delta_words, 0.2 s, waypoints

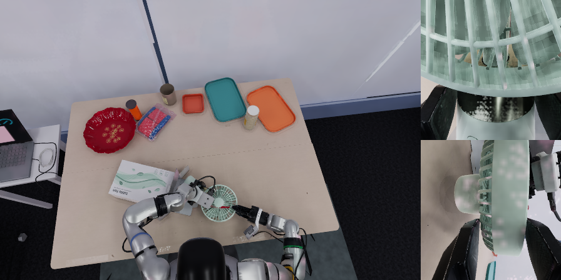R 83 995 142, -92 20 34, -19 -98 7, 38. L -60 1028 216, 26 95 19, -50 30 -81, 64. Camera 1076, -1 91 41, 100 1 0

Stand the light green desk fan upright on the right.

R near 1 tipaway 0 open 30 L right 0 close 41
